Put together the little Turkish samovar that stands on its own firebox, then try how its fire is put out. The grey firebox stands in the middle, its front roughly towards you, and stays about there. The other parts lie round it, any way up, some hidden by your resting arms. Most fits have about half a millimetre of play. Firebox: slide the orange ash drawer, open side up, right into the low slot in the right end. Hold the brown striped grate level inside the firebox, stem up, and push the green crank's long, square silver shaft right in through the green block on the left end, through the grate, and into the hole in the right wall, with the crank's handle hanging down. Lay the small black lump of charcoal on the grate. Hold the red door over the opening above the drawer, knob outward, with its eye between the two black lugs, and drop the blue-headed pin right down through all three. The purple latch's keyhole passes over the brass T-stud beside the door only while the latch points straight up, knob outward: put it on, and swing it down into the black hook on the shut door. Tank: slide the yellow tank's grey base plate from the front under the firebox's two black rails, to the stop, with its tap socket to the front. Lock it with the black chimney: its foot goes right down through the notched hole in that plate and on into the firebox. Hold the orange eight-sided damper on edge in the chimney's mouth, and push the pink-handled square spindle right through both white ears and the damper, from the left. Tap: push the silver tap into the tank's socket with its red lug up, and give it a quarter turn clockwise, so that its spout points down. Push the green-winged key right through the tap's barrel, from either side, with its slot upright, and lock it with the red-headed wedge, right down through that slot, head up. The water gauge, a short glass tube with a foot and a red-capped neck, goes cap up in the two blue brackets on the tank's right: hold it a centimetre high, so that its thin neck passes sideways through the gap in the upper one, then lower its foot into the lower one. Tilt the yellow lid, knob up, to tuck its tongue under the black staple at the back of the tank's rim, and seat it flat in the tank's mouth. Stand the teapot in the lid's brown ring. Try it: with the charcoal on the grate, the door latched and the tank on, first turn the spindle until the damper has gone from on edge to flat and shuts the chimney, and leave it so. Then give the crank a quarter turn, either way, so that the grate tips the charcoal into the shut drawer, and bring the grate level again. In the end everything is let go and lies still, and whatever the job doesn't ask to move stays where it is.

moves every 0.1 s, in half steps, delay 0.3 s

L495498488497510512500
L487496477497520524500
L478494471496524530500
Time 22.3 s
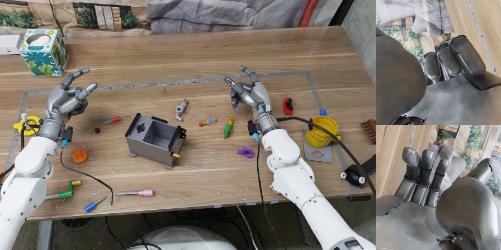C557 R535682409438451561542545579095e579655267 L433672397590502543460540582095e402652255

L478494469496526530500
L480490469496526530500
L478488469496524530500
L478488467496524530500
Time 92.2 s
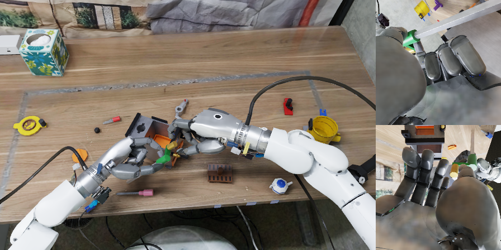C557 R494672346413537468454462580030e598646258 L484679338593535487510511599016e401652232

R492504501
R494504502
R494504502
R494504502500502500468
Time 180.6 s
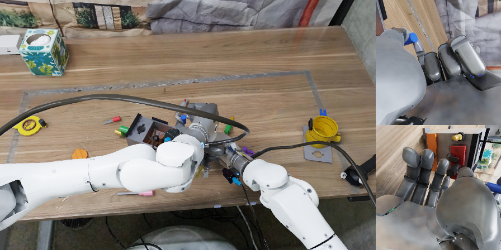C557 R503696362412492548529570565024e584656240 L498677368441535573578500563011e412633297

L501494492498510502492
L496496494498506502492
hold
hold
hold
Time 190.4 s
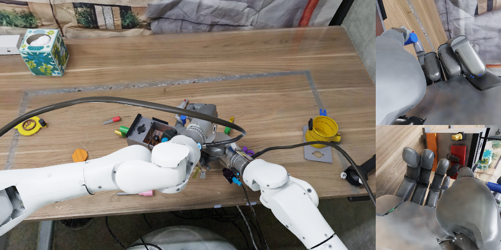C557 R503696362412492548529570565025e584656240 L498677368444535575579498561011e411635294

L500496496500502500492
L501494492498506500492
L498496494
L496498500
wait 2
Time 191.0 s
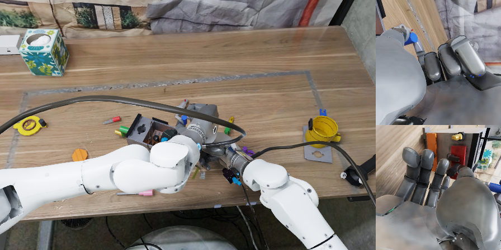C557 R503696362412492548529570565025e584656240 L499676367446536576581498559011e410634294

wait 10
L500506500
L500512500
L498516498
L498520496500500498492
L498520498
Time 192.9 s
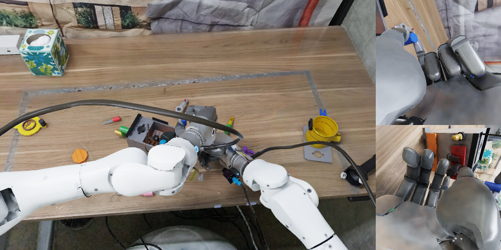C557 R503696362412492548529570565025e584656240 L499678367447536577581496558011e409635293

L497534492
L499532492
L500524494
L498524494498498500492
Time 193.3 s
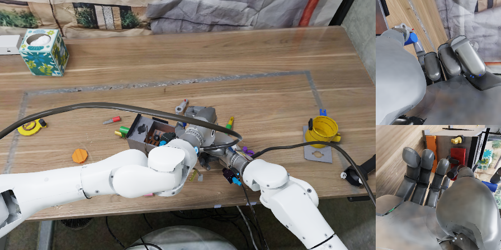C557 R503696362412492548529570565025e584656240 L499681368446536577581496558011e409636292

L498524494
L498526494
L498520494
L498514494
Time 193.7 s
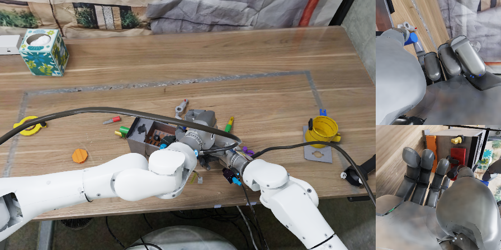C557 R503696362412492548529570565025e584656240 L499684368446536576581496559011e410637291

L498510494
L498510494
L498510494
L498508494
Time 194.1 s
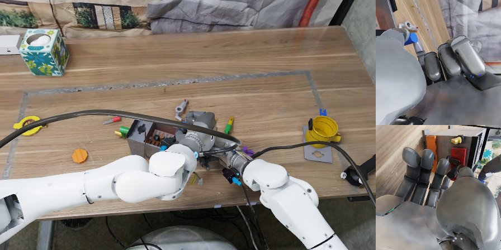C557 R503696362412492548529570565025e584656240 L499685368446536576581496559011e410638291

L500504496
hold
hold
hold
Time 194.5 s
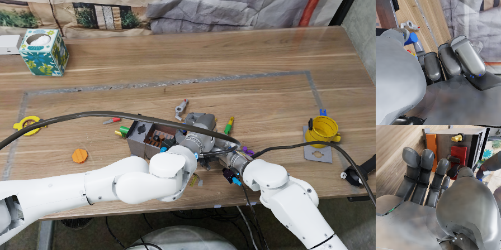C557 R503696362412492548529570565025e584656240 L498686367446536576581497559011e410638290

L500502498498498504492
L500502498498498506492
hold
hold
hold
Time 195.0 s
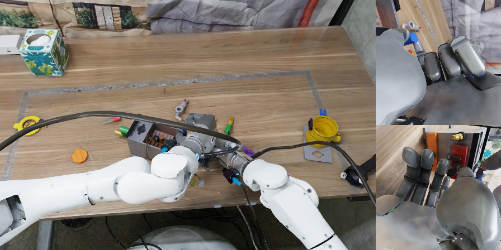C557 R503697362412492548529570565025e584656240 L498687367444536575580499560011e411638291

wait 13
L500490500
L500480500
L500472500
L502468502
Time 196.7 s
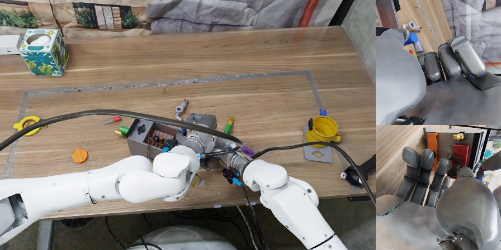C557 R503697362412492548529570565025e584656240 L498686367444536575580500560011e411638291

R502504498 L502464502
R502504498 L502464502
R502504498 L502464504
R502504498 L502464504
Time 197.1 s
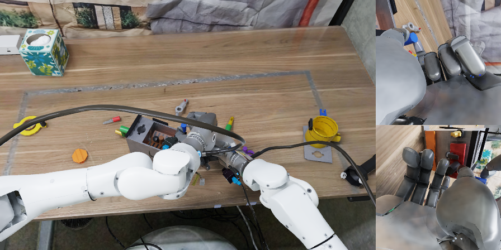C557 R502696362412492547529570565025e584656240 L498683366444536575580501560011e411637293

L502474504
L502482504
L502488504
L502490504
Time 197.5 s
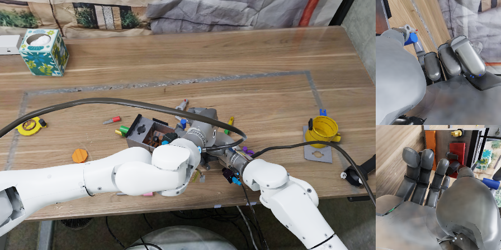C557 R502696362412492547529570565025e584656240 L498679366444536575580501560011e411635294

L502490504
L502490504
L502490502
L502494502
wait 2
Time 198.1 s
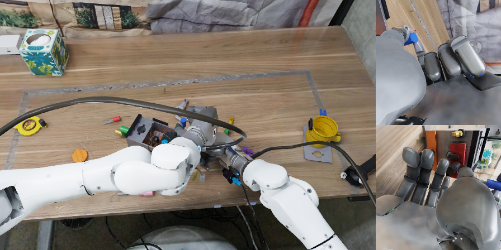C557 R503696362412492548529570565025e584656240 L498677366444536575580500560011e410635294

hold
L500502498500500498492
L500506496
L498512494500500498492
L501516492
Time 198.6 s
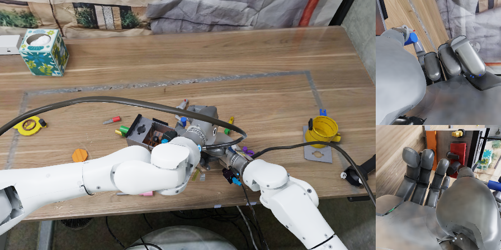C557 R503696362412492548529570565025e584656240 L499677366445536575580499560011e410635294

L501520492
L500520494
L500520496
L500522496
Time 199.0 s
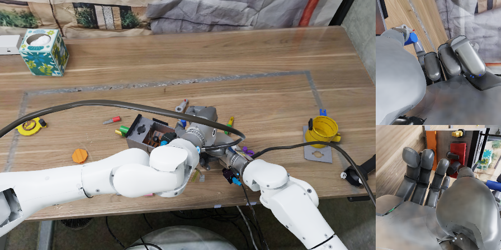C557 R503696362412492548529570565025e584656240 L499678366445536575580498560011e410636293

L500524496
L500522494
L500520494
L502520494
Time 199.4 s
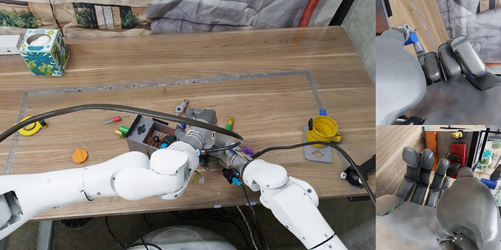C557 R503696362412492548529570565025e584656240 L498681366445536575580498560011e410637292

L502520496e503514486
L502522496e503516484
L500518494
L500514494
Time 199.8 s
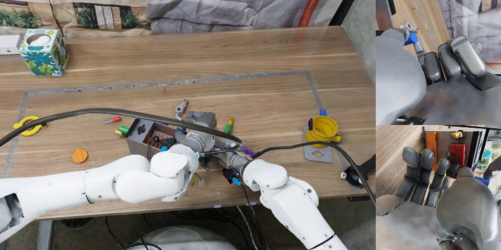C557 R503696362412492548529570565025e584656240 L498684366445535575580498560011e410638291

L500512494
L501512492
L501512492
L500512494
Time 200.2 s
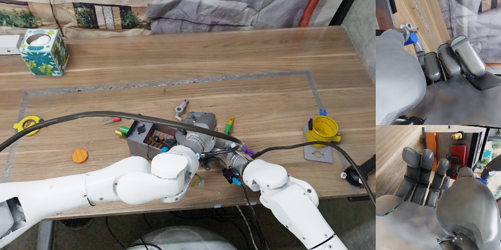C557 R503696362412492548529570565025e584656240 L498684366445535576580497560011e411639290

L500512494
L500508494
L500506494
L500502496
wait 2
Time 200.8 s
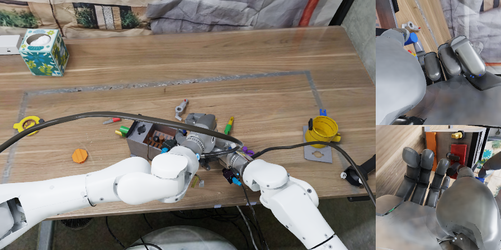C557 R503696362412492548529570565025e584656240 L498685366445536575580498560011e411639289

hold
R516500499
R528502496
R532502496
R520502495
R516500497
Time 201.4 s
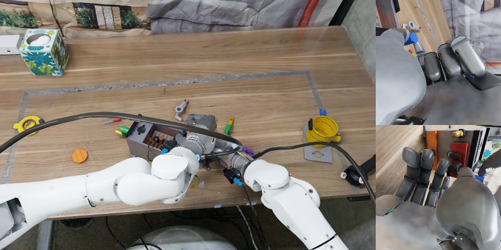C557 R505696361412492548529570565025e585656239 L498686366445536575580498560011e411639289

R514500497
R516500497
R514500497
R516502497
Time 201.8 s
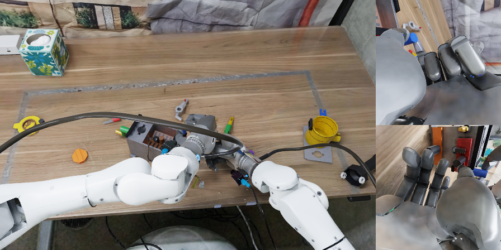C557 R509697361413492548529570565025e587654238 L498686366445536575580498560011e411639289

R516502497
R512502497
R506502498
hold
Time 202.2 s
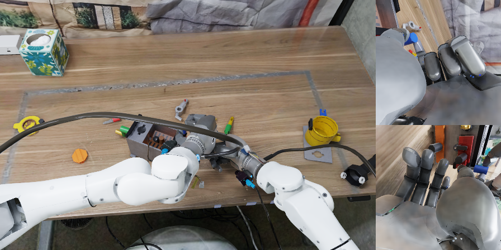C557 R511697360412492548529570565025e588654237 L498686365445536575580498560011e411639289

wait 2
L500504500
L500508500
L500512500
L500514500498498500492
L500514498
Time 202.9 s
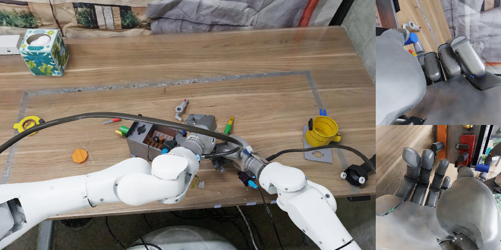C557 R512697360412492548529570565025e589653237 L498686365445536575580498560011e411640289

L502516498
L500514498
L500510498
L500506498
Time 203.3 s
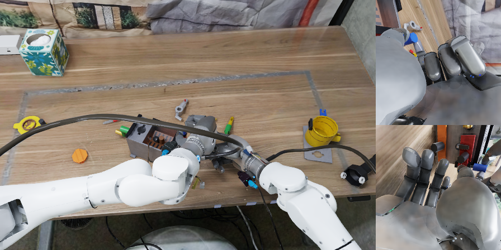C557 R512697360412492548529570565025e589653237 L498687366444536575580498560011e411640289

L500506498
L500504498
L500504498
L500504498
L500504498
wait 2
L500502498498500500516
L500502500498500500516
L500502500498500500510
L496500504
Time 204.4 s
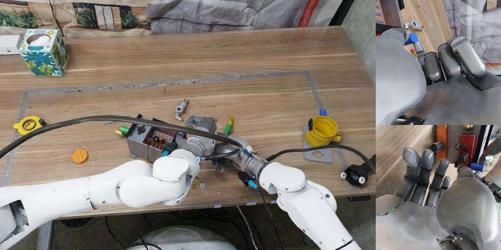C557 R512697360412492548529570565025e589653237 L498688365444537574580498561011e411641289

L496500504
L496500504
L496500504
L496500504
L496500502
L496500504
L496500504
L496500504
L496500502
L496500502
L496500504
L496500504
L496500502
L496500502
L496500504
L496500504
R512500501503494486500 L509486487
R524498502508486472500 L520472471
R530492504510482467500 L530462466498498496500
R532490504508482466500 L534456468497496490500
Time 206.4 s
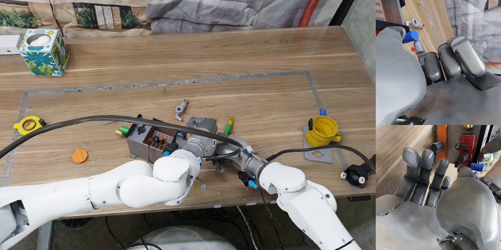C557 R513698360412495547530569565025e591652238 L499689364444537574579499561020e412641289

R536490504508484466500 L517460479489488483500
R538488506510482467500 L505466484481482477500
R540490505510482465500 L486464495480480473500
R542490505508482464500 L474464496480480473500e481504483
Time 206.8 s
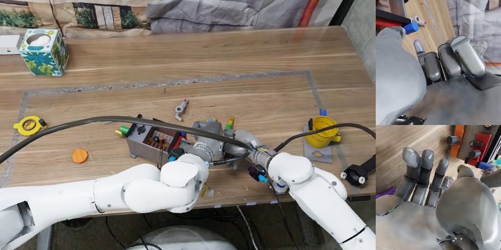C557 R521697361408514536538557573025e599646243 L502684356442544568577501564021e414642289

R540490503508482466500 L454466501482476475500e467500478
R542490505510482467500 L446468501480476473500
R542494503508484466500 L434468504480476475500
R540494503508484466500 L427466507483478477500
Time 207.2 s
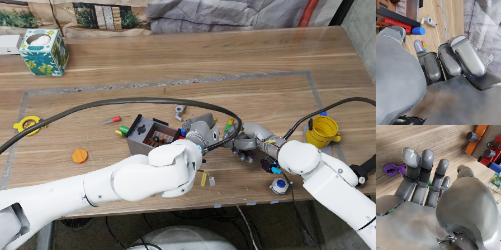C557 R528696361409532528540545580025e606639248 L499681354442562553568501573021e412642287

R522494501505490478500 L453472511493486484500
R518496501505490480500 L451474511493486486500
R522500499505488476500 L442478502485484481500
R522498501505490478500 L439474510491484485500e445460485
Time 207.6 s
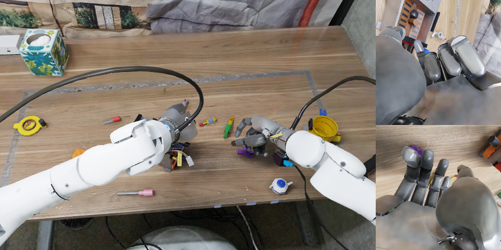C557 R537694362416551521540530587025e613630254 L485678353447578533556503583021e401639282

R518500499503490478500 L439474514493484486500e445454483
R518502499505488476500 L435474510489486483500
R516502501505488478500 L431474514491484485500
R512504499503488478500 L429474514491484485500
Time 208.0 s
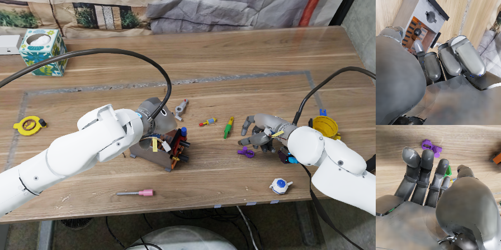C557 R542695363424563517537521590025e615625257 L475677351455587518549508587021e392633277

R512506499505488478500 L427478509487484485500
R510504501505488480500e498502508 L423478515489484487500
R506510498503488478500e493510510 L425480515491484485500
R498512498505490478500 L423482513489482485500
